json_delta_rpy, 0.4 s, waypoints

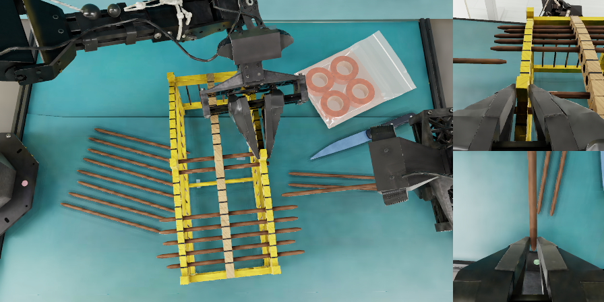R -19 -265 173, 3 4 -100, 99 11 3, 5. L 21 -43 190, -94 -15 -31, -15 99 -2, 9. Camera -135 6 694, 29 1 -96, 0 -100 -1

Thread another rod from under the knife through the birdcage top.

{"right": {"position": {"x": -1.5, "y": 6.6, "z": 3.9}, "rotation": {"roll": 0.8, "pitch": 0.1, "yaw": -0.1}, "grip": 0.00}, "left": {"position": {"x": 0.7, "y": 0.0, "z": -11.5}, "rotation": {"roll": 0.9, "pitch": -1.0, "yaw": -0.1}, "grip": 0.00}}
